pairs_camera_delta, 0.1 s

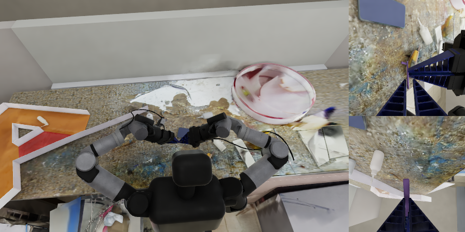R 40 151 1117, -71 37 60, 8 89 -44, 8. L 15 150 1102, 71 27 65, 71 -36 -61, 13. Camera 1166, -2 -57 -82

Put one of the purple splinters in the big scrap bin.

R: position x=+0 y=+0 z=+0 rotation rx=+0.1 ry=+0.0 rz=+0.0 grip=-8 | L: position x=+0 y=+0 z=+1 rotation rx=-0.1 ry=-0.3 rz=-0.4 grip=-13
